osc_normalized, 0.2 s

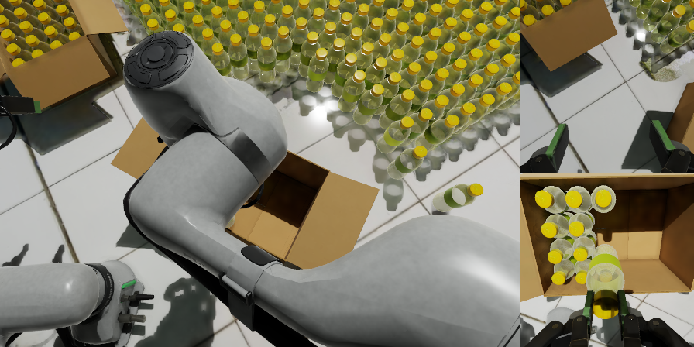R 236 56 328, -1 0 -100, -45 -89 1, 30. L 343 445 370, 44 -2 -90, 3 -100 4, 90. Camera 57 -47 925, 28 3 -96, 2 -100 -3

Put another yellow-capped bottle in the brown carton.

[-0.007, 0.003, -0.198, 0.000, 0.000, 0.000, 1.00, 0.000, 0.000, 0.000, 0.000, 0.000, 0.000, -0.99]
